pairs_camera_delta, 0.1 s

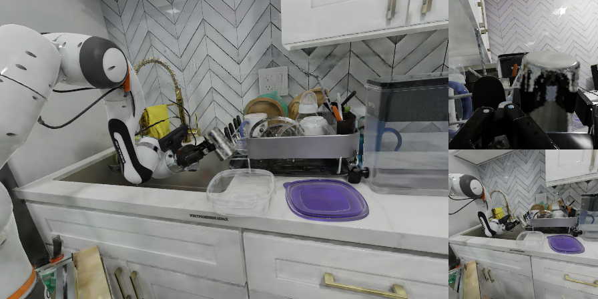R -22 -23 704, 75 -32 -58, -40 48 -78, 60. Camera 557, -11 -94 -33

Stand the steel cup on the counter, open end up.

position x=-48 y=-59 z=-15 rotation rx=+0.7 ry=+1.5 rz=-1.9 grip=-40
